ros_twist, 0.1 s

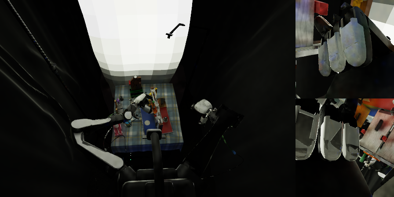R 362 -324 124, -6 46 -89, -94 -33 -11, 85, tips 37 131 72, 41 19 87, 26 79 3, 39 82 -12, 57 74 -22. L 427 -30 147, -13 -97 -20, 99 -10 -13, 61, tips 20 -116 83, 22 -33 89, 19 -76 14, 35 -76 4, 52 -75 -7. Camera -126 46 1162, 52 -3 -85, -4 -100 1

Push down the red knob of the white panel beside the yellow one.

right_twist: {linear: {x: 0.000, y: 0.000, z: 0.000}, angular: {x: 0.00, y: 0.00, z: 0.00}}
right_gripper: {position: 0.088}
right_thumb: {thumb_x: 0.000, thumb_y: 0.000, thumb_z: 0.000}
right_index: {index_x: 0.000, index_y: 0.000, index_z: 0.000}
right_middle: {middle_x: 0.000, middle_y: 0.000, middle_z: 0.000}
right_ring: {ring_x: 0.000, ring_y: 0.000, ring_z: 0.000}
right_little: {little_x: 0.000, little_y: 0.000, little_z: 0.000}
left_twist: {linear: {x: 0.000, y: 0.002, z: 0.008}, angular: {x: 0.00, y: 0.00, z: 0.00}}
left_gripper: {position: 0.066}
left_thumb: {thumb_x: 0.000, thumb_y: 0.000, thumb_z: 0.000}
left_index: {index_x: 0.000, index_y: 0.000, index_z: 0.000}
left_middle: {middle_x: 0.000, middle_y: 0.000, middle_z: 0.000}
left_ring: {ring_x: 0.000, ring_y: 0.000, ring_z: 0.000}
left_little: {little_x: 0.000, little_y: 0.000, little_z: 0.000}
